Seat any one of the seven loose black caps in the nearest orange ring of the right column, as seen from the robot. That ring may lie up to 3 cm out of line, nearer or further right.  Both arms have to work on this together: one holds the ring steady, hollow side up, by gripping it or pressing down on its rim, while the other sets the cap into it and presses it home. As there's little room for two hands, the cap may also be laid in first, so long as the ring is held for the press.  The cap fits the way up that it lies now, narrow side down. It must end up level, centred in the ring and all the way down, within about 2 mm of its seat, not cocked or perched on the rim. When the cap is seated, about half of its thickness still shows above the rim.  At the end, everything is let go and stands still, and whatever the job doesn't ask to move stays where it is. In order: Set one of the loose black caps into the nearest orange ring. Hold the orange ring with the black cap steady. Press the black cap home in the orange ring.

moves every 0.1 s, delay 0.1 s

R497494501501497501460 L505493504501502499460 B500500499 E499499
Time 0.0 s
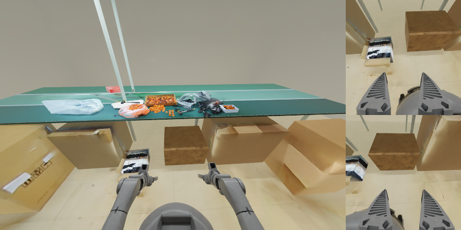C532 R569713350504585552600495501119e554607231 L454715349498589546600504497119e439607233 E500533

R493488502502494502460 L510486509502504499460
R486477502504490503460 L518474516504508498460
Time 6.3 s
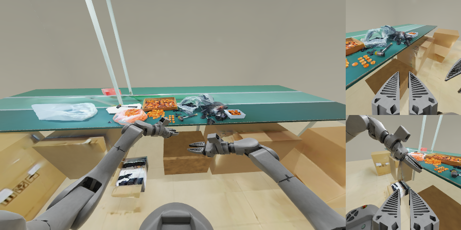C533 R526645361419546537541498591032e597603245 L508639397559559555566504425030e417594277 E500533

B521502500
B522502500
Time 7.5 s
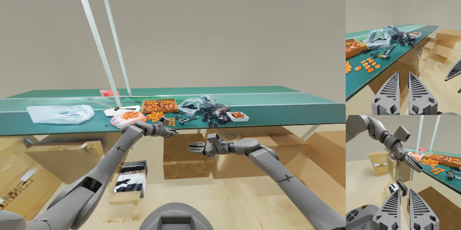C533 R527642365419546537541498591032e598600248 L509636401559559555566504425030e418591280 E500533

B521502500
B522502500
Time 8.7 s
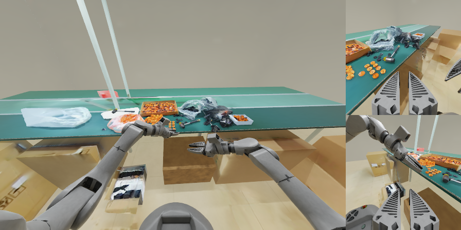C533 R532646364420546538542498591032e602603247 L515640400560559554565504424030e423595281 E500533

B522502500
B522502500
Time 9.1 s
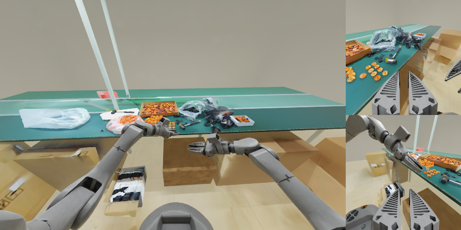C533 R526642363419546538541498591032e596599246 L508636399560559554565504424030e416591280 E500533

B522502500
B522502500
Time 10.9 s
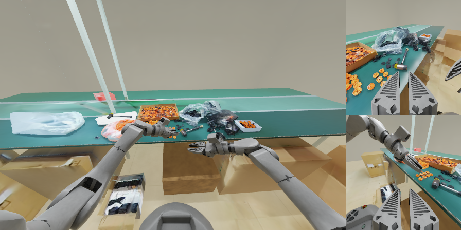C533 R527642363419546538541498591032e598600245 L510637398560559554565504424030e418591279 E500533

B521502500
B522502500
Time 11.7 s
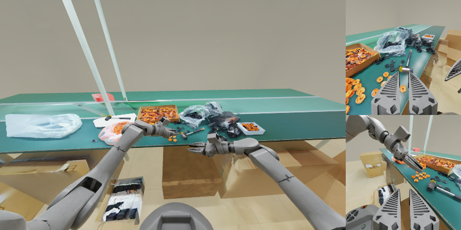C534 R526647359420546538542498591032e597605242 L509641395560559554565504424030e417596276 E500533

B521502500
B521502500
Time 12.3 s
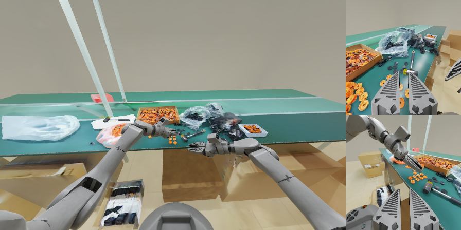C533 R526642364419546537541498591032e597599247 L508636400560559555565504424030e417591279 E500533

B522502500
B517502500
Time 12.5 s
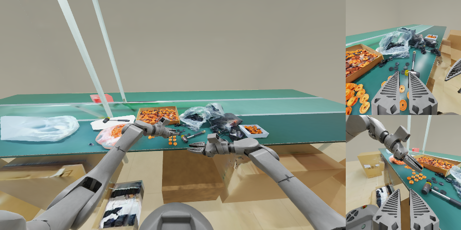C531 R528638364419546537540498592032e600596248 L510632400559559555566504425030e420587279 E500533

B512502500
B507502500
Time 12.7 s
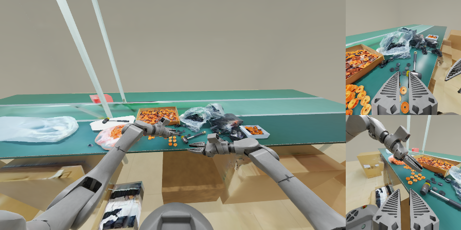C533 R528642361420546538542498591032e598600243 L511637397560559554565504424030e419591277 E500533

hold
hold
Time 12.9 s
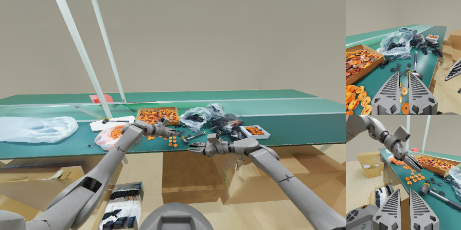C533 R528642360420546538542498591032e598600243 L511637396560559554565504424030e419591277 E500533

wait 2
L505503507499500501500
L509507513498500502500
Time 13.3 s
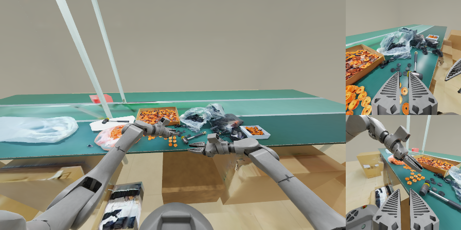C533 R528642360420546538542498591032e598600243 L512637396560559554565504424030e419591278 E500533

L516513527498499503500
L521518536497499504500
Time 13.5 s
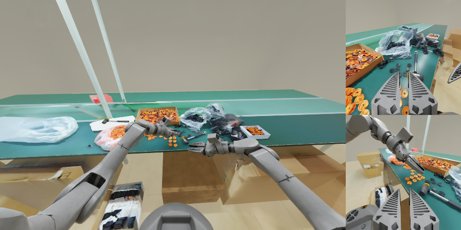C533 R528642360420546538542498591032e598600243 L514640399559561553564504424030e422590282 E500533

L526516541497499504500
L526514543498499504500
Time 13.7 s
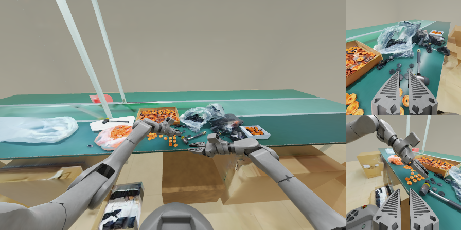C533 R528642360420546538542498591032e598600243 L518645406557564551565503424030e428587289 E500533

L524511537499500503500
L520508532499500503500
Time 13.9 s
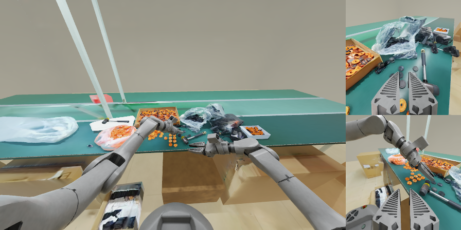C533 R528642360420546538542498591032e598600243 L523649413555567550565504424030e435582297 E500533

L513504523
L510500515
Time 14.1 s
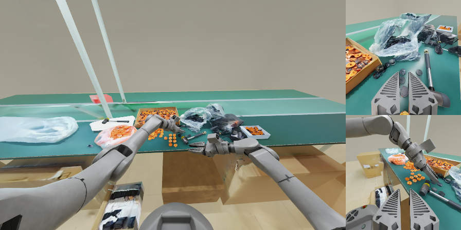C533 R528642360420546538542498591032e598600243 L527652418554568549565504424030e440577303 E500533

L505499507
L502498503
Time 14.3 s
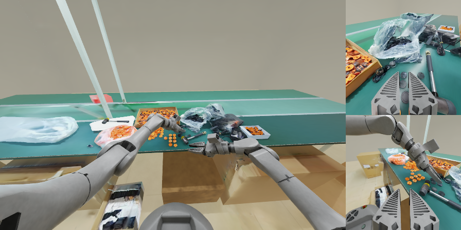C533 R528642360420546538542498591032e598600243 L528652420554568549565504424030e443574305 E500533

hold
hold
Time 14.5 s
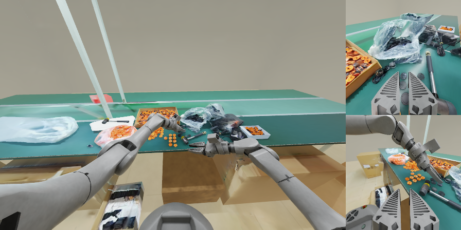C533 R528642360420546538542498591032e598600243 L529651421554568549565504424030e443574306 E500533

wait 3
L501503501
L503506502
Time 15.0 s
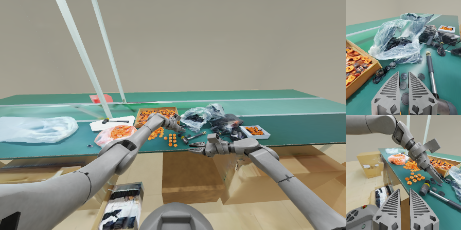C533 R528642360420546538542498591032e598600243 L529652421553568550565504424030e443573306 E500533

L505506503499500500500
L505506503
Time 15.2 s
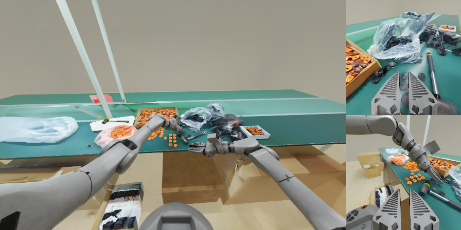C533 R528642360420546538542498591032e598600243 L529653421553569549565504424030e444573307 E500533

L504504503
L503505502
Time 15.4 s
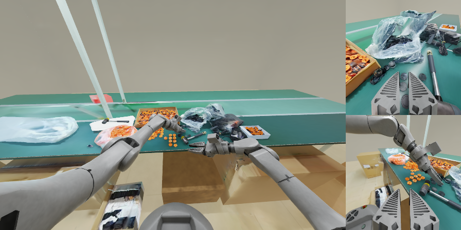C533 R528642360420546538542498591032e598600243 L530655422553569549565504424030e446571308 E500533

L502504501
L501503500
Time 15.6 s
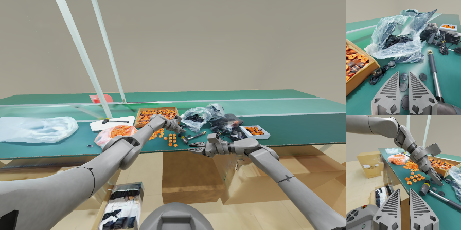C533 R528642360420546538542498591032e598600243 L530656422553569549565504424030e447570308 E500533

hold
hold
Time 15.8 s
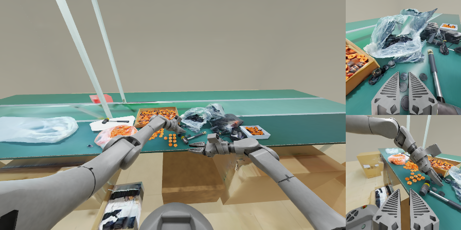C533 R528642360420546538542498591032e598600243 L530656422553569549565504424030e447570308 E500533

hold
hold
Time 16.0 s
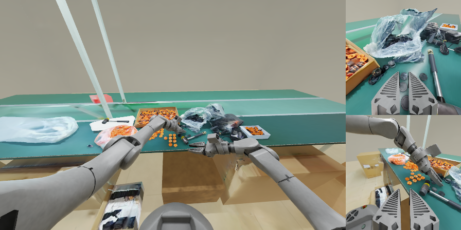C533 R528642360420546538542498591032e598600243 L530656422553569549565504424030e447570308 E500533

L501500500500500500488
L501500500500500500488
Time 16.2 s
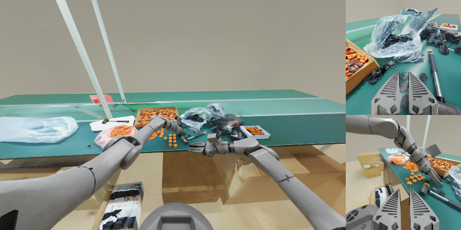C533 R528642360420546538542498591032e598600243 L530656422553569549565504424028e447570308 E500533

L500499500500500500493
L500499500500500500495
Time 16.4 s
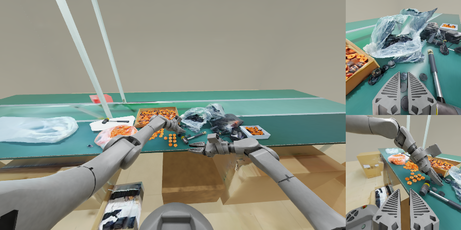C533 R528642360420546538542498591032e598600243 L530656422553569549565504424023e448570309 E500533

L500500500500500500495
L500500499500500500495
L500500499500500500505
hold
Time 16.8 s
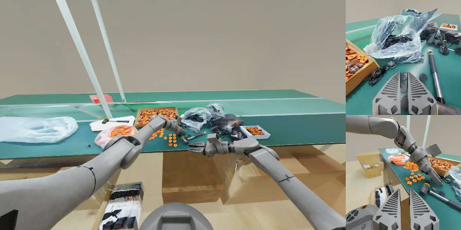C533 R528642360420546538542498591032e598600243 L531656423553569549565504424023e448570309 E500533

L499502499
L499502499
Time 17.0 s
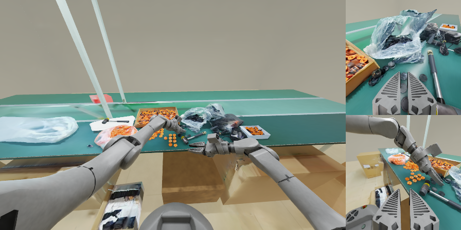C533 R528642360420546538542498591032e598600243 L531656423553569549565504424023e448570308 E500533

hold
hold
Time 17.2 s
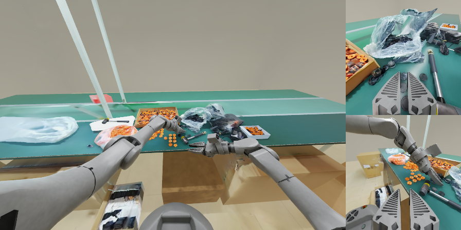C533 R528642360420546538542498591032e598600243 L530656422553569549565504424023e447570308 E500533

hold
R498501502 L498492498500501500500
R497503505501499501500 L497484495500502500500
R494507509501498501500 L491476488500505500500
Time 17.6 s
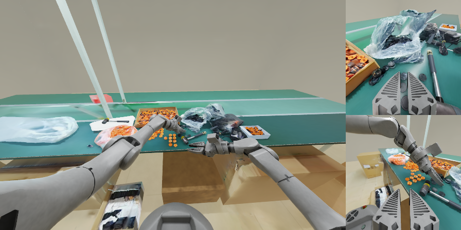C533 R528643361419545538542498591032e598600243 L530654422554569549564504423023e446570308 E500533

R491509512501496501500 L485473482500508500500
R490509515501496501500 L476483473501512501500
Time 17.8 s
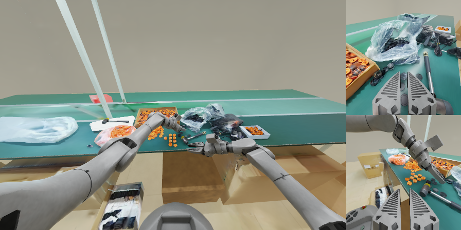C533 R526645362418545536540499592032e597601246 L529649419556569546561503421020e442572307 E500533

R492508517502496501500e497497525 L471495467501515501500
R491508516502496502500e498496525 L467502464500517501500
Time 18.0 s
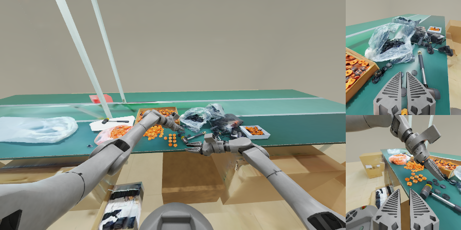C533 R524647365417544534537499593032e595601250 L525646413560569540553504415017e435573305 E500533

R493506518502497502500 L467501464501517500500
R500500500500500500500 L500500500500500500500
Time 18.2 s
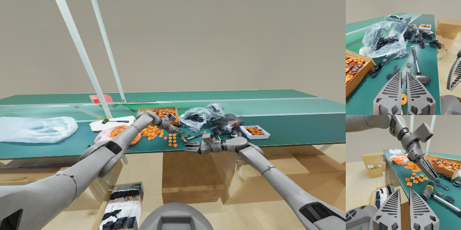C533 R522650367415543532535499594032e595600255 L519646405565569533542504409017e429573303 E500533

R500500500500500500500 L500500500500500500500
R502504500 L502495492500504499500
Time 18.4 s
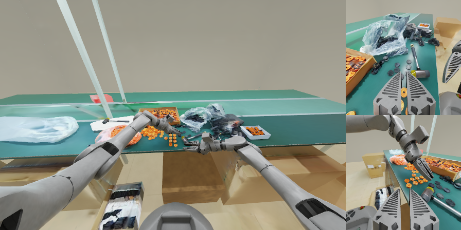C533 R522649368415542532534498594032e594600256 L519647405565569532542503409017e427573302 E500533

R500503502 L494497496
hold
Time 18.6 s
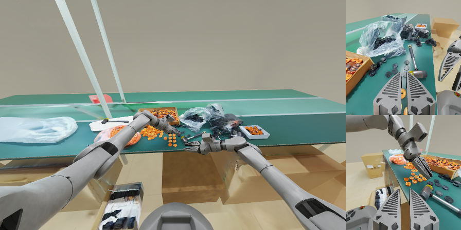C533 R522650368415542532535499594032e594600256 L518646403565569531540504408017e427573302 E500533

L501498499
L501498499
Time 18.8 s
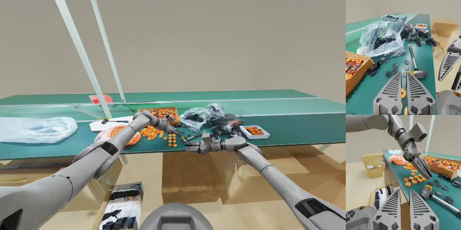C533 R522650368415542532535499594032e594600256 L518646404565569531540504408017e426573302 E500533

L506500506500497500514
L509503512500494500514
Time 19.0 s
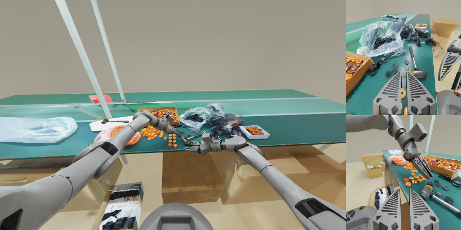C533 R522650368415542532535499594032e594600256 L518646404565569531540504408020e427573302 E500533

L516507522500488499508
L520510531500483500500
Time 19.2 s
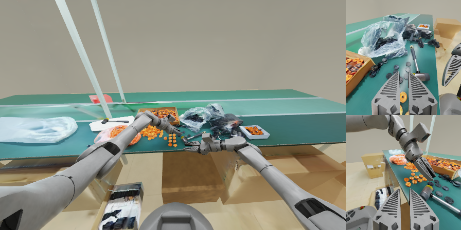C533 R522650368415542532534499594032e594600256 L520647407564568535545504411029e430574302 E500533

L522512526500485500500
L520509521500488500500
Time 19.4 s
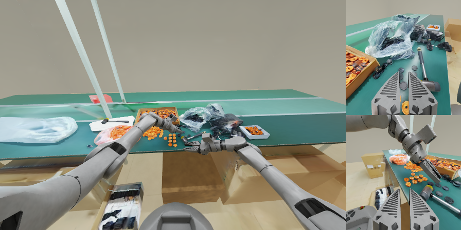C533 R522650368415542532534499594032e594600256 L524649414559568543555504417030e435575303 E500533

L513505515500492500500
L509502509500495500500
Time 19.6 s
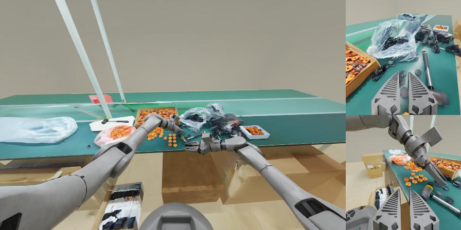C533 R522650368415542532534498594032e594600256 L527651418556568547562504421030e440575304 E500533

L502500505
L500500502
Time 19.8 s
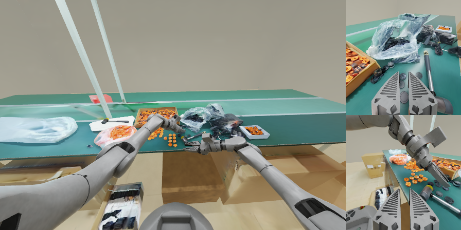C533 R522650368415542532534498594032e594600256 L529651419555568549564504423030e442575304 E500533

L498500502
L498499502
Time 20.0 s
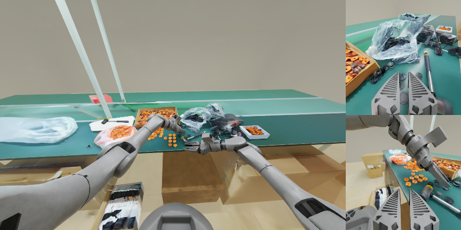C533 R522650368415542532534498594032e594600256 L529651419554568549564504423030e442575304 E500533

L498498502
L498499502
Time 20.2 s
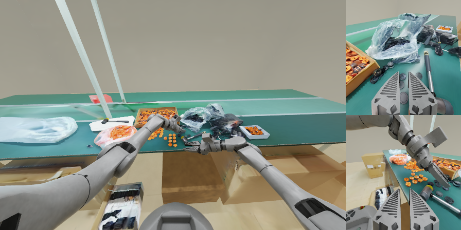C533 R522650368415542532534498594032e594600256 L529652419554568549564504423030e442575304 E500533

L499499501
hold
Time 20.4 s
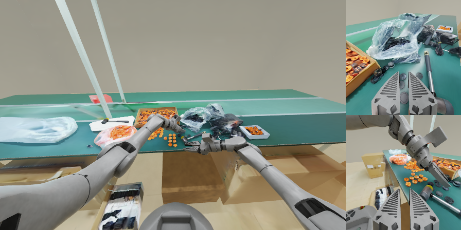C533 R522650368415542532534498594032e594600256 L529651419554568549564504423030e442575305 E500533

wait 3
L501502502
L502505503
L503507504500499500500
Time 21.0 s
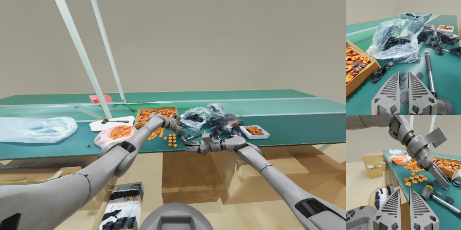C533 R522650368415542532534498594032e594600256 L529652420554568549564504424030e443575305 E500533

L503507504
L503507502
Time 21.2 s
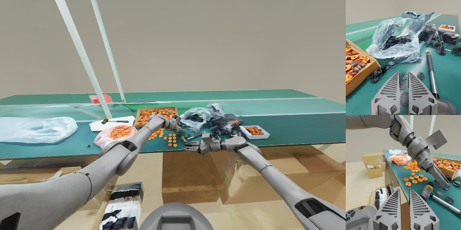C533 R522650368415542532534498594032e594600256 L529654421553569550565504424030e444574306 E500533

L502506501
L502505500
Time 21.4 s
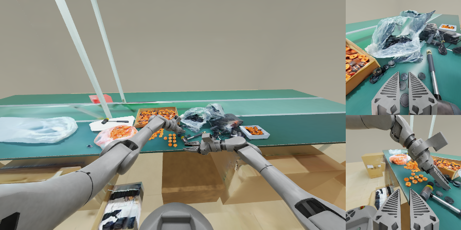C533 R522650368415542532534498594032e594600256 L529655421553569550565504424030e445573306 E500533

L502504500
L502502500
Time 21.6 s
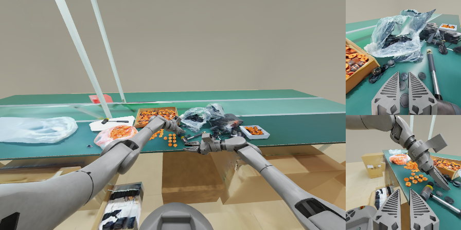C533 R522650368415542532534498594032e594600256 L529656421553569550565504424030e445573306 E500533

hold
hold
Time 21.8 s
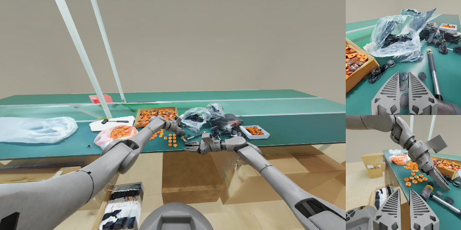C533 R522650368415542532534498594032e594600256 L529656421553569550565504424030e446573306 E500533

hold
L501500500500501500488
